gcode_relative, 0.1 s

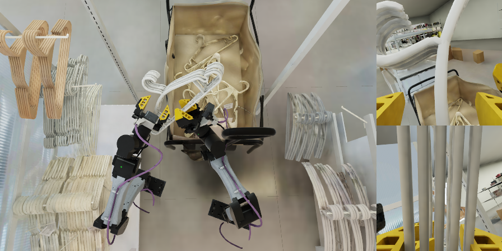R 279 123 814, 26 75 60, 91 1 -41, 37. L 266 203 809, 97 -17 18, -13 -97 -22, 61. Camera -2 -2 1658, 26 9 -96, 34 -94 1

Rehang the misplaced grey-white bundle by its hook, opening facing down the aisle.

T1 G91 G1 X0.0 Y0.0 Z0.0 A0.0 B0.0 C0.0 S0.0
T2 G91 G1 X1.7 Y-1.1 Z0.4 A0.0 B0.0 C0.0 S20.3
